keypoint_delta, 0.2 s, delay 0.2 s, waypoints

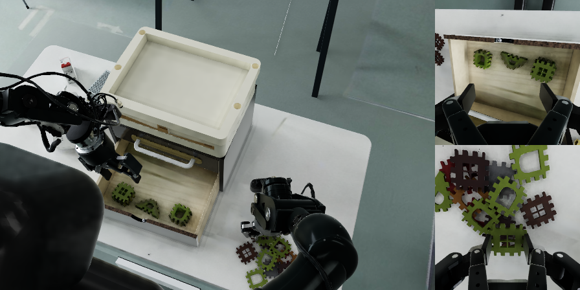R 129 1067 339, 1 100 2, -100 1 -6, 47. L -235 920 438, 30 95 -12, -91 32 25, 86. Camera 1115, 0 86 50, 100 0 0

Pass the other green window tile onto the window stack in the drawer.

R459436498400500543429462537 L497461492568494449556436506
